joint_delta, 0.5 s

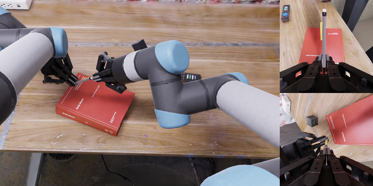R joints -165 -80 123 -166 -53 67, 458 165 214, 26 70 -67, -55 -46 -69, 1. L joints -176 -70 105 -105 -128 120, 496 265 133, -23 -63 -74, -94 34 0, 7. Camera 9 37 878, 51 1 -86, 1 -100 0

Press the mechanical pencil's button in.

R512526490475493513499 L500500500500500500493
